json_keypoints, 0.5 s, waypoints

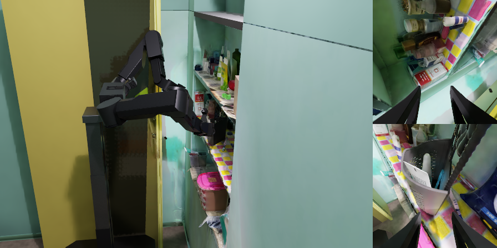R 491 -86 93, 56 69 -46, 81 -57 13, 42. L 407 203 196, 69 44 -57, -56 -17 -81, 41. Camera 128 -1757 758, 13 93 -34, 99 -14 0
{"right": {"points": [423.2, -168.8, 148.2, 465.3, -68.6, 88.5, 515.7, -104.3, 96.8]}, "left": {"points": [323.3, 150.7, 264.6, 389.7, 197.9, 171.4, 423.7, 208.1, 220.5]}}

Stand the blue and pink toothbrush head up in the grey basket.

{"right": {"points": [517.3, -245.8, 124.9, 519.8, -146.2, 51.0, 579.4, -167.5, 51.3]}, "left": {"points": [323.1, 150.5, 264.4, 389.5, 197.6, 171.1, 423.6, 207.9, 220.4]}}
